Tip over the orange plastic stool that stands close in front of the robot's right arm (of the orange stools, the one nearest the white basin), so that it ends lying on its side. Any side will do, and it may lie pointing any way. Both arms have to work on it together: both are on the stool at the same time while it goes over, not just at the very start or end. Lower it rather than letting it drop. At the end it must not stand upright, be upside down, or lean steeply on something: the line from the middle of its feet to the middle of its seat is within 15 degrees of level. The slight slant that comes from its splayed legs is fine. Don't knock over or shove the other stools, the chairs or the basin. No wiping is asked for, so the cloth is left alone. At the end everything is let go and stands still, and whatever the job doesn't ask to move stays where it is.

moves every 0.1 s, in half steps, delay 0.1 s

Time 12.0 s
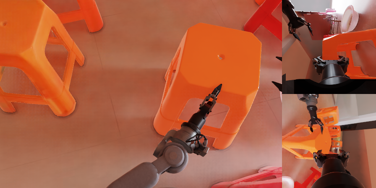C564 R602669353445540573476409533097e651632207 L571707355558506581498600495096e451710244

L503496506500500498460e494492517
L502498502502502500460
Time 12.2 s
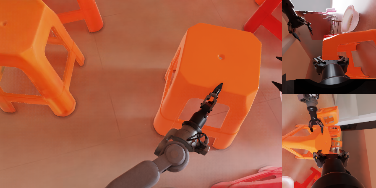C564 R602669353445540573476409533097e651632207 L572706356558505581499600495087e451709246

L500502500500500500460
L500502500500500500460
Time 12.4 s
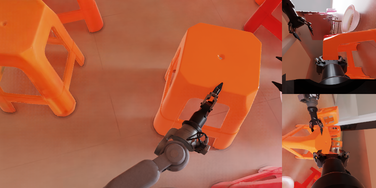C564 R602669353445540573476409533097e651632207 L572706356558505581499600495081e451709246

L500502500500500500460
L500502500500500500460
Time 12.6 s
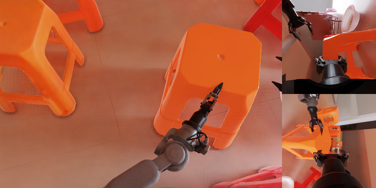C564 R602669353445540573476409533097e651632207 L572706356558505581499600495081e451709246

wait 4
R487500504 L481494508500502500490
R475502509 L464488514500506500490
